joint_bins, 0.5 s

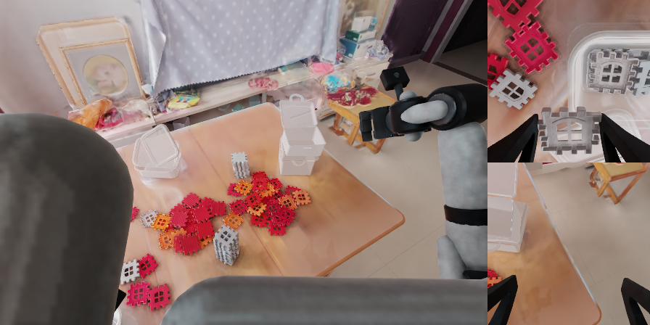R joints -3 23 10 -139 35 89 19, 546 -271 318, 73 -13 -68, 2 -98 21, 89. L joints -30 100 -78 -116 -32 -2 -29, 216 390 95, 0 -1 -100, -93 38 0, 52. Torso joints 700. Base. Camera 63 61 681, 69 1 -72, 2 -100 0

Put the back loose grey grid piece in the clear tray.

128 128 128 128 128 128 128 253 137 150 106 125 112 128 159 130 128 128 128 128
